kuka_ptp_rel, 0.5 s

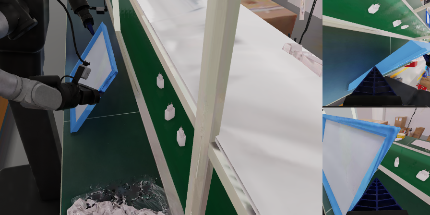R joints 49 -84 5 -131 -27 -23 -75, 247 -222 215, 66 67 -35, 71 -70 -1, 0. L joints 35 67 30 -121 113 62 90, 253 300 229, 36 -62 -70, -4 -76 65, 0. Camera 234 -1228 843, 19 79 -58, 97 -23 1

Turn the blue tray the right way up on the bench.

R: PTP_REL {A1 -12.44, A2 -1.29, A3 8.24, A4 3.52, A5 -0.27, A6 3.07, A7 4.82}
L: PTP_REL {A1 -7.01, A2 1.85, A3 -7.57, A4 4.48, A5 -1.34, A6 -2.46, A7 0.41}
